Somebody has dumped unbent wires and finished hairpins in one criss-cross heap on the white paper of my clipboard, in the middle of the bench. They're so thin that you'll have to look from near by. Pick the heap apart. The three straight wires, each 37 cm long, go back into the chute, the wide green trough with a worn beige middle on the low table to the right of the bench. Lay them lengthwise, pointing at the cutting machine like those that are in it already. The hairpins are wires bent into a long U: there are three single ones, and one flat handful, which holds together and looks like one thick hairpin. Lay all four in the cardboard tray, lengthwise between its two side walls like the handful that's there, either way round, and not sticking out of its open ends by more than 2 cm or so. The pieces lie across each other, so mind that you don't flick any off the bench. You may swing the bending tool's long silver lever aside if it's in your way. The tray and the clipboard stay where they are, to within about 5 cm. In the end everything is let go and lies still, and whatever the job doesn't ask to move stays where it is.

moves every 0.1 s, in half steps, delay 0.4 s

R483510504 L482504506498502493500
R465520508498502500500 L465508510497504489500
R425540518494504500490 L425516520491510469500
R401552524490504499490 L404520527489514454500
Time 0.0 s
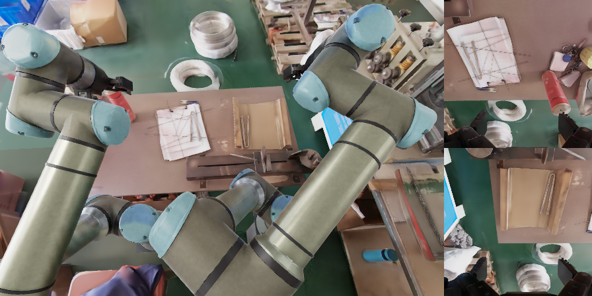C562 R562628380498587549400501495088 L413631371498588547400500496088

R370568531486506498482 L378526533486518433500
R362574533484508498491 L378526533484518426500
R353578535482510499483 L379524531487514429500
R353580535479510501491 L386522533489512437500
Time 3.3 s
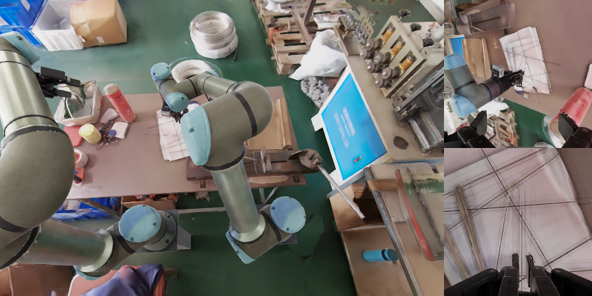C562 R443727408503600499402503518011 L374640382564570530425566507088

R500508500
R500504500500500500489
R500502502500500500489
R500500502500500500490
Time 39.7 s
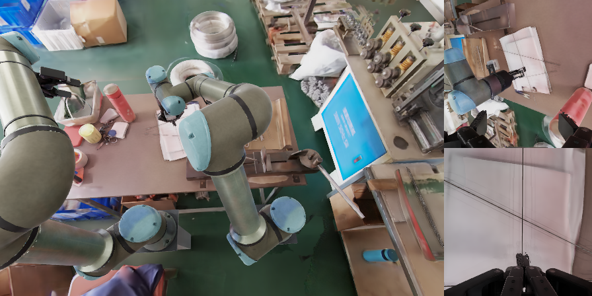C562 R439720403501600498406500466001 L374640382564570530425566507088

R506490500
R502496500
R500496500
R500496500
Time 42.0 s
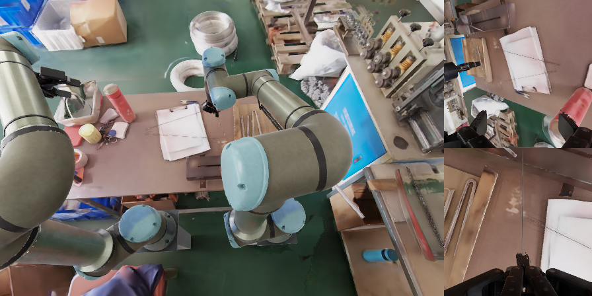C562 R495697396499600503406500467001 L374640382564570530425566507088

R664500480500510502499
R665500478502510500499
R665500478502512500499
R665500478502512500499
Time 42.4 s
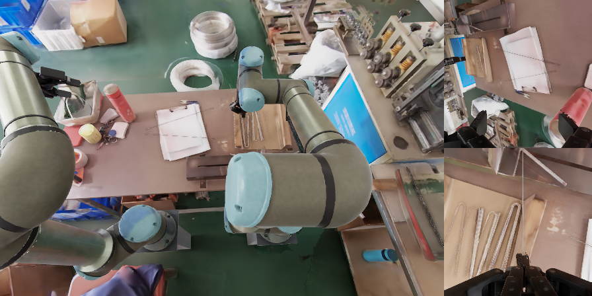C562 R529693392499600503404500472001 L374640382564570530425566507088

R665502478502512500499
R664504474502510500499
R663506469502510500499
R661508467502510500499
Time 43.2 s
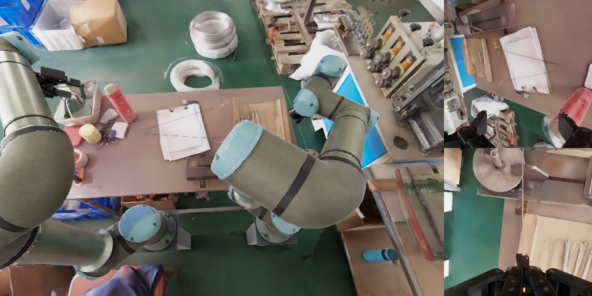C562 R588694383499600506401500485001 L374640382564570530425566507088

R654522438
R653524434
R648526430
R647528426
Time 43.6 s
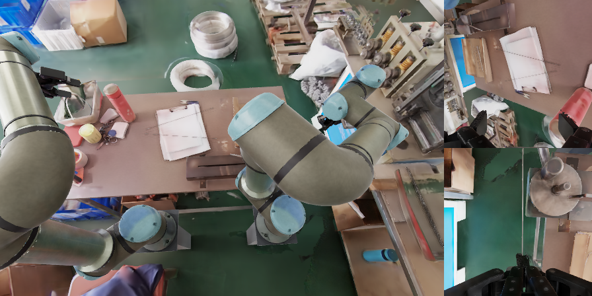C562 R616697374499600506401500489001 L374640382564570530425566507088

R643532419
R642534414
R636536411
R636536411
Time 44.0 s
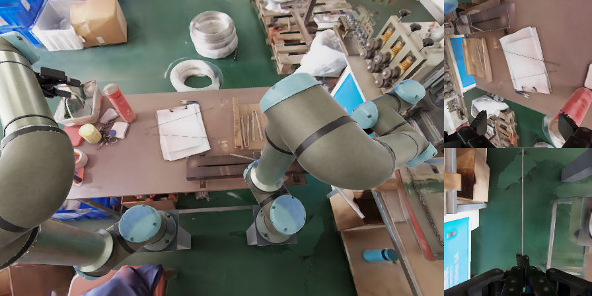C562 R640700364499600506401500489001 L374640382564570530425566507088

R635540409
R635540409
R635538409
R633538408
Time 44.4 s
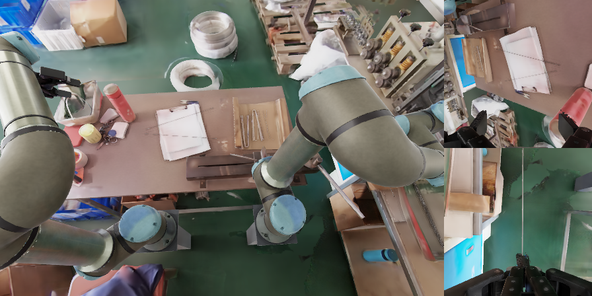C562 R665706348499600506401500489001 L374640382564570530425566507088

R633538408
R633540408
R635540409
R633540408
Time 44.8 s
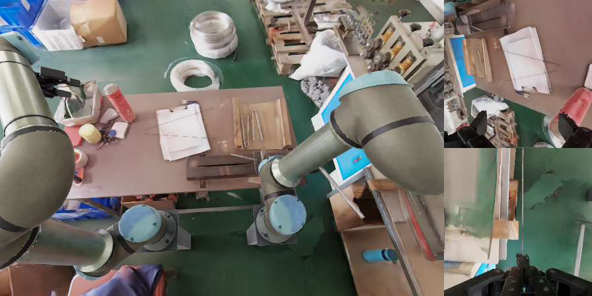C562 R690713332500600506401500489001 L374640382564570530425566507088

R620536417
R606532426
R575526449
R551520463
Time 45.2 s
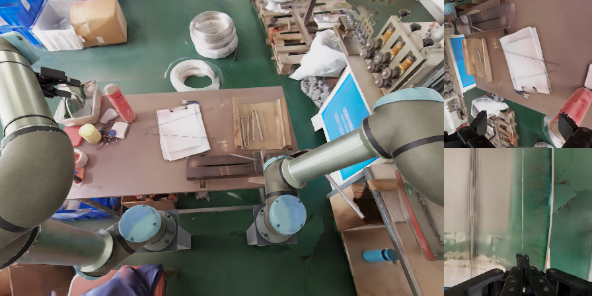C562 R714719315500600506401500489001 L374640382564570530425566507088

R522510485
R510506492
hold
R500504500
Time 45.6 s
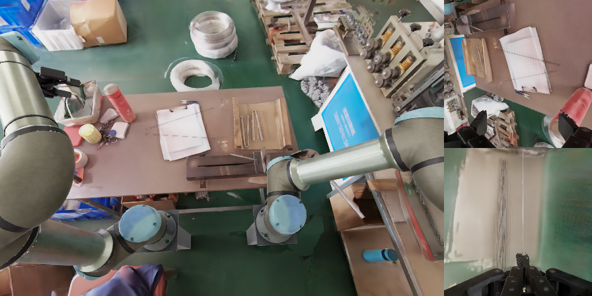C562 R731724303500600506401500489001 L374640382564570530425566507088

hold
hold
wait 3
R503516503
R508532508
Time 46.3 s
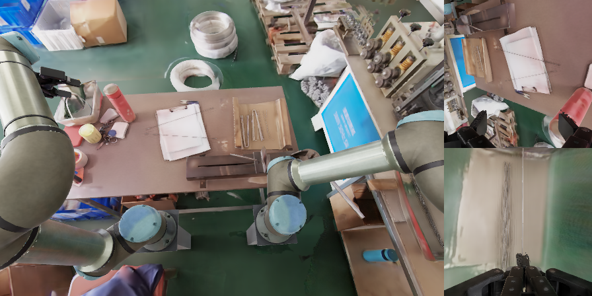C562 R734725302499600506401500489001 L374640382564570530425566507088

R516566517502502500499
R521588524
R521610524
R516616519
R510600511
R503582505
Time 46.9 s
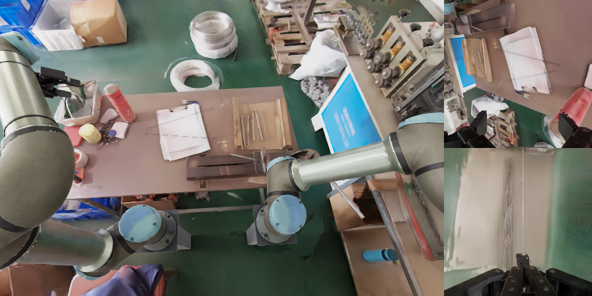C562 R736735304499600507400500490001 L374640382564570530425566507088

R501550502
R500538502
R498516501498502500514
R500506502498502500510
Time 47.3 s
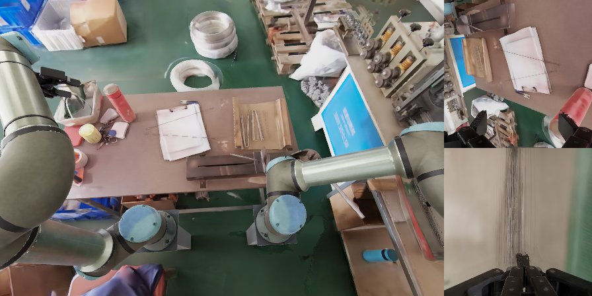C562 R738751306499600507400500490001 L374640382564570530425566507088

R498500501500502500509
hold
hold
hold
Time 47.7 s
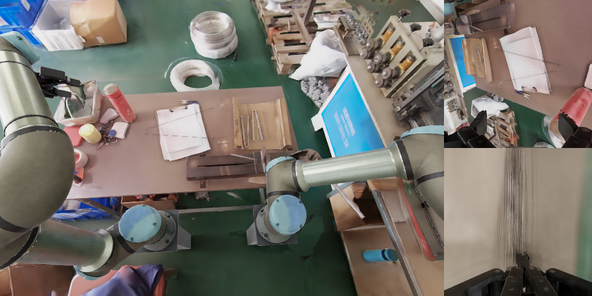C562 R738758306499600507400500491007 L374640382564570530425566507088

hold
R498478501
R495460505
R485418511500504500500
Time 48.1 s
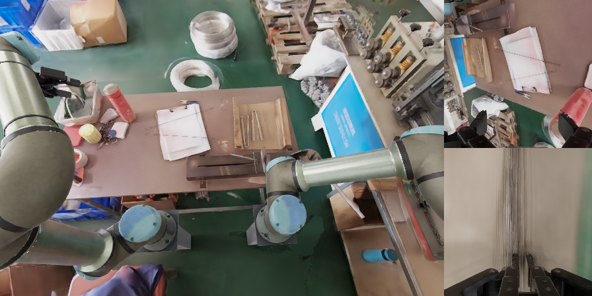C562 R738758306499600507400500491011 L374640382564570530425566507088

R478394515498508500500
R448366532498512500500
R425364545498512500500
R386386568500514500500
R369414578500514500500
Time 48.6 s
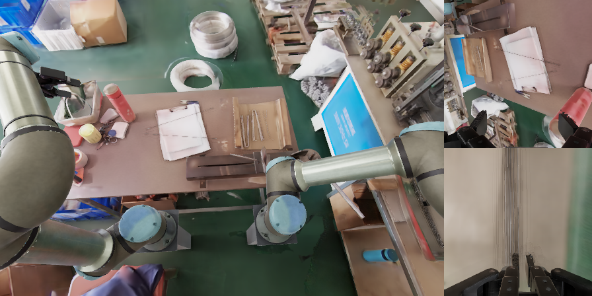C562 R736746308499600507400500493011 L374640382564570530425566507088

R354442589500516500500
R353448590500518500500
R351456590498520500500
R351456592498520500500
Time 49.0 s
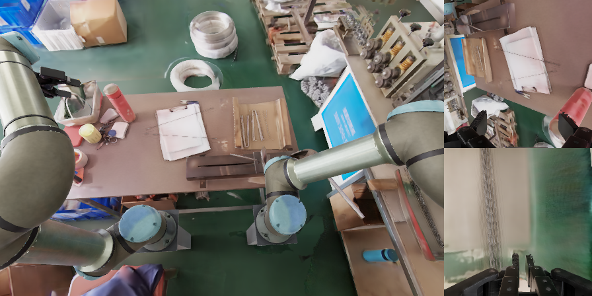C562 R718725318500600506400500502011 L374640382564570530425566507088

R351456590498520500500
R351454592500520500500
R349456589500522500500
R349456591500522502500
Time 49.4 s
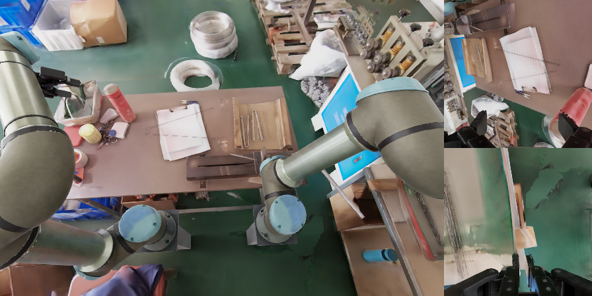C562 R691716334501600505401500514011 L374640382564570530425566507088

R347458589498522501500
R347458589498522501500
R344464584498524500500
R343466582500524500500
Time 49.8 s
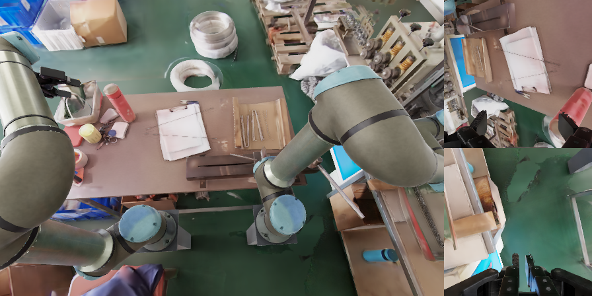C562 R667709348501600505403500525011 L374640382564570530425566507088

R338472576500524502500
R337474574498524501500
R334478569498524501500
R332482567498524500500
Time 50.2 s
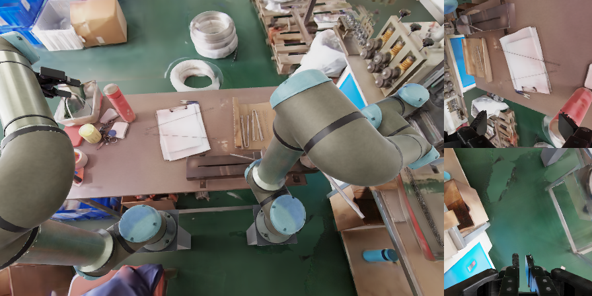C562 R636701366502600503409500541011 L374640382564570530425566507088

R330488560500524502500
R328492557500524502500
R326496552500524502500
R324498550498524501500
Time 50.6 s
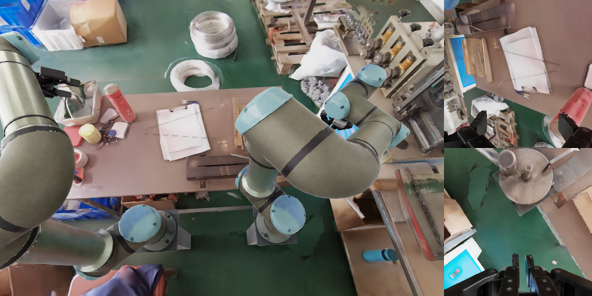C562 R607697379502600502416500554011 L374640382564570530425566507088

R324502544498524501500
R324506542498524501500
R323510537500522502500
R323510539500522500500
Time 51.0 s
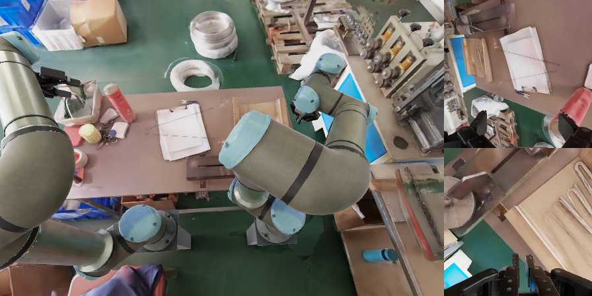C562 R575696389501600502425500566011 L374640382564570530425566507088

R323510539500522500500
R323510539498522500500
R323510537498520501500
R323510537500518502500
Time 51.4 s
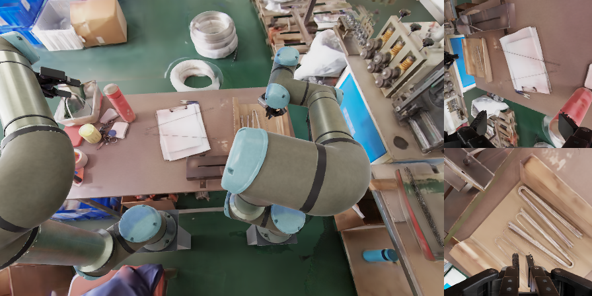C562 R548697395501600501434500575011 L374640382564570530425566507088

R321512537500518502500
R323512537500518502500
R321512537498518501500
R321512537498516501500
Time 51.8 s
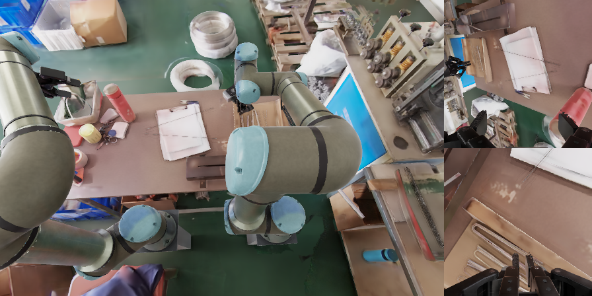C562 R512698403500600500446500584011 L374640382564570530425566507088

R321514537500514500500
R326516536500512500500
R346544531500510500500
R365568527498508501500
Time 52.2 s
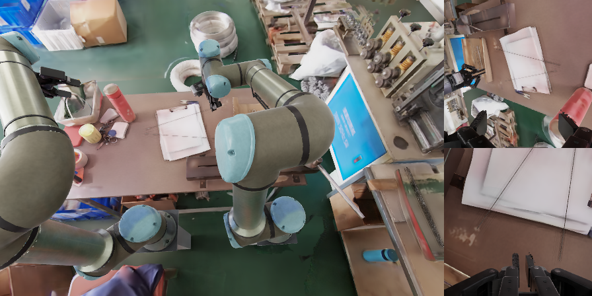C562 R480700409500600500455500589011 L374640382564570530425566507088

R411598517
R443604512
R479590503
R490566499
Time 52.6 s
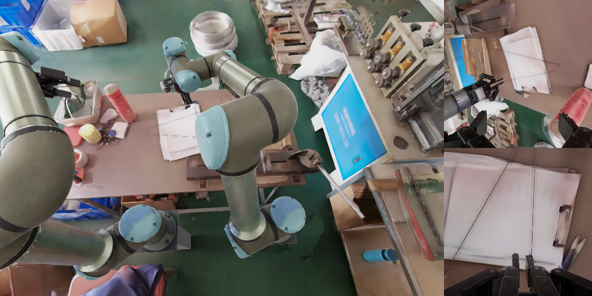C562 R451707415499600500461500592011 L374640382564570530425566507088

R499532498
R500516498
R500506500
R500504500
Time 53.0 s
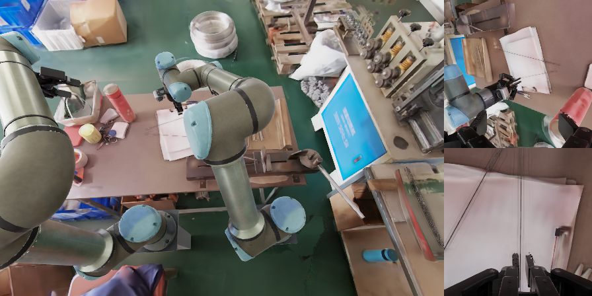C562 R444722417499600500462500592011 L374640382564570530425566507088

hold
hold
hold
R498516500
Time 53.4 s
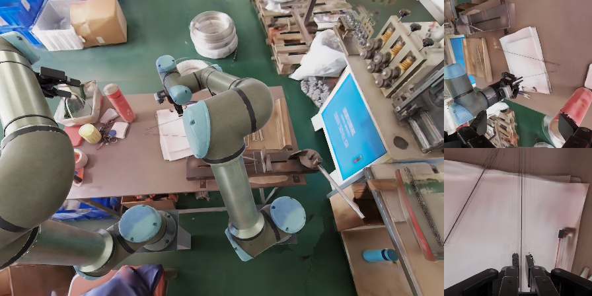C562 R444723417499600499462500592011 L374640382564570530425566507088

R498534501
R498540501
R498534500
R499520498
R500516498
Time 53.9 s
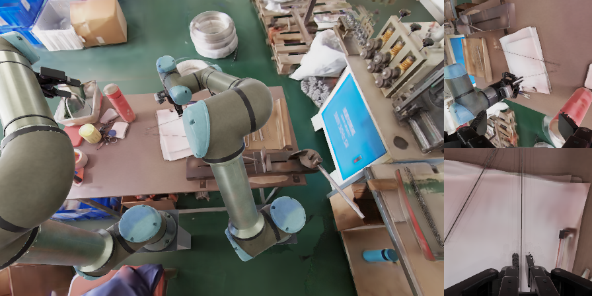C562 R444725417499600499462500592011 L374640382564570530425566507088

R500508498
R500508498
R500506498500500500489
R500506498500500500489
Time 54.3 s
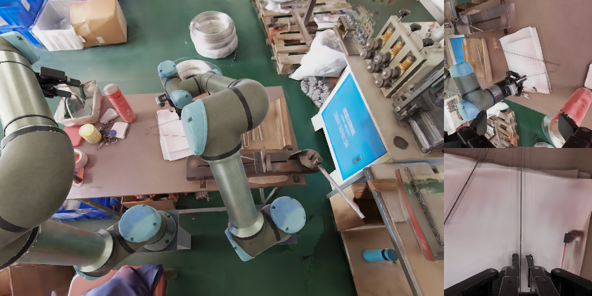C562 R444730417499600499462500592011 L374640382564570530425566507088

R500506498500500500489
R503502495
hold
R500500500
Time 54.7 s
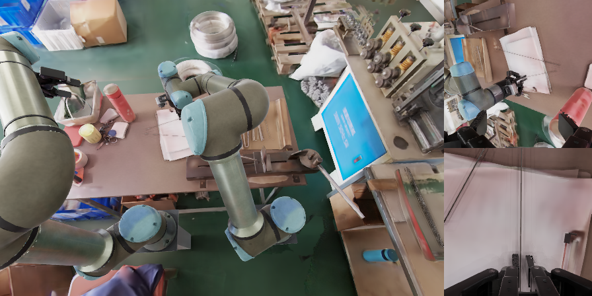C562 R444730417499600500462500592006 L374640382564570530425566507088

R500500500
hold
hold
hold
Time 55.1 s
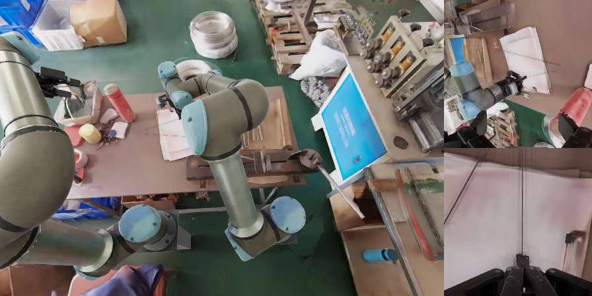C562 R444731417499600499462500592001 L374640382564570530425566507088

R500486500
R500472500
R506444500
R512426501
R531420500
R544426497
R544446497
R534464496
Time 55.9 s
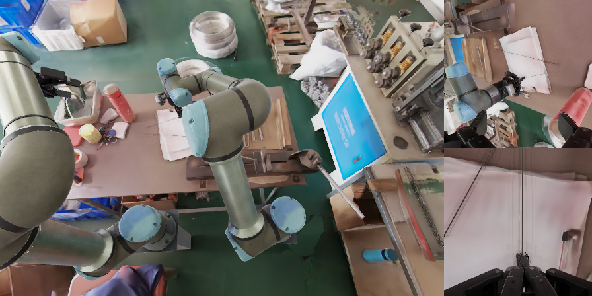C562 R445725417499600499462501592001 L374640382564570530425566507088

R516484500
R509492498
hold
hold
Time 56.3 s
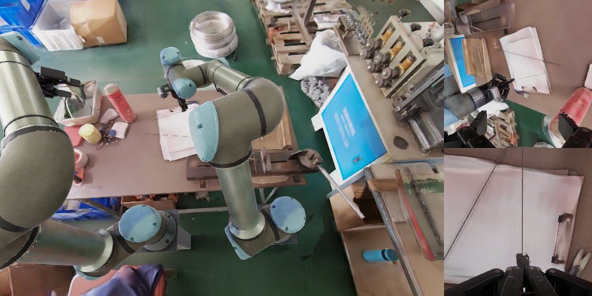C562 R451713416499600499462500592001 L374640382564570530425566507088

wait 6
R517492496
R537486491
R577470481500496498499
R602460472500494498499
R633448464501490496499
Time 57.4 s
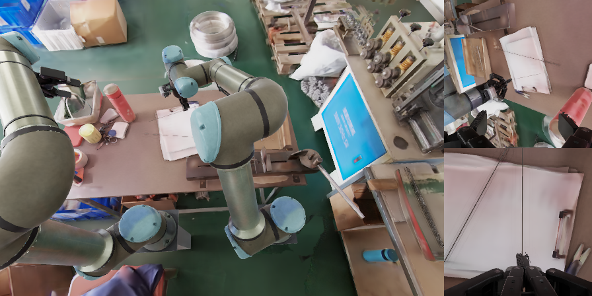C562 R453712416499600499462500592001 L374640382564570530425566507088

R644444460501490496499
R655448459503488495499
R657452460503490497499
R660464462503486497499
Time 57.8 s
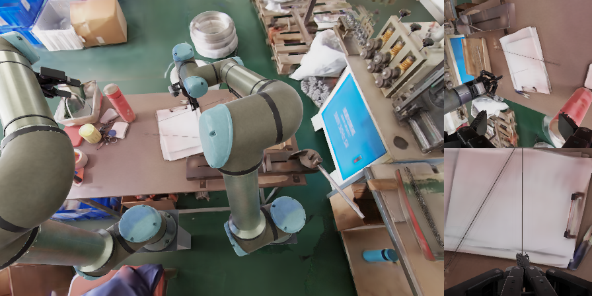C562 R470705412500600500459500591001 L374640382564570530425566507088

R660468462500482498499
R662478465500472498499
R664482465500464500499
R665492468500456498499
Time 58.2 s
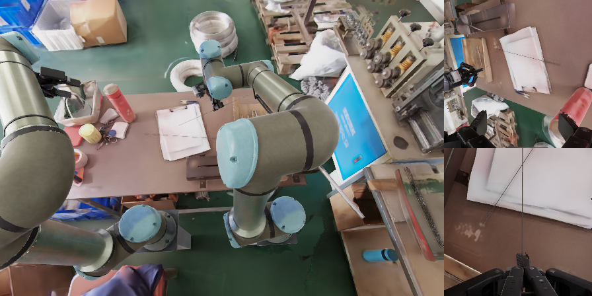C562 R498696404502600502453500588001 L374640382564570530425566507088

R663496467500450498499
R663500467500446498499
R665500468502444499499
R665502470502442500499
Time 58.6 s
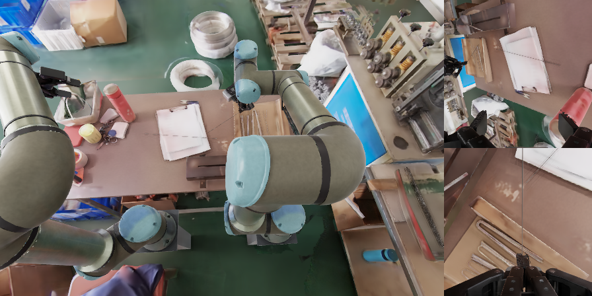C562 R528693398503600502435500576001 L374640382564570530425566507088

R665500470502440499499
R664502465502442500499
R662504463502444499499
R661508459502448500499
